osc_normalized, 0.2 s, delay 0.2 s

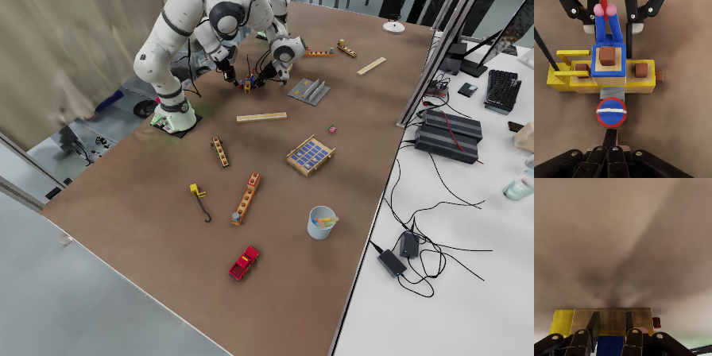R 175 -96 27, -66 -26 -70, 37 -93 0, 31. L 71 -135 26, 39 17 -91, 38 -93 -2, 0. Camera 850 -1135 850, -29 50 -82, 87 49 -1

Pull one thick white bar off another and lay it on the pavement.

[0.063, 0.070, 0.097, 0.020, 0.001, -0.131, -0.12, -0.156, 0.028, 0.113, -0.037, 0.033, 0.070, 0.29]
